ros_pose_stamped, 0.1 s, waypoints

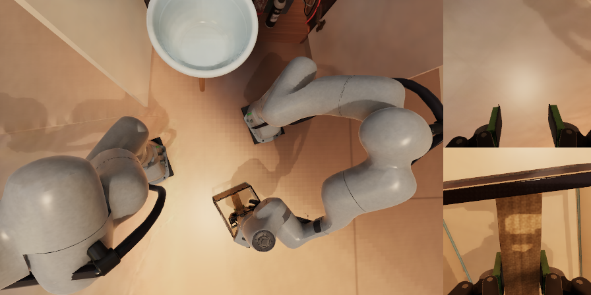R -407 -26 62, -1 3 -100, -1 100 3, 38. L 60 736 334, 1 7 -100, 44 -89 -6, 55. Camera -109 41 962, 1 -10 -100, -35 -93 9
right_pose: {position: {x: -0.4074, y: -0.0256, z: 0.0618}, orientation: {x: 0.004, y: -1.000, z: -0.013, w: 0.004}}
right_gripper: {position: 0.0379}
left_pose: {position: {x: 0.0595, y: 0.7363, z: 0.3338}, orientation: {x: -0.973, y: -0.227, z: -0.012, w: 0.031}}
left_gripper: {position: 0.0549}

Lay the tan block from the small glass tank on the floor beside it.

right_pose: {position: {x: -0.4025, y: -0.0292, z: 0.0884}, orientation: {x: 0.007, y: -1.000, z: 0.000, w: -0.005}}
right_gripper: {position: 0.0000}
left_pose: {position: {x: 0.0114, y: 0.7445, z: 0.3305}, orientation: {x: -0.973, y: -0.230, z: 0.002, w: 0.022}}
left_gripper: {position: 0.0539}
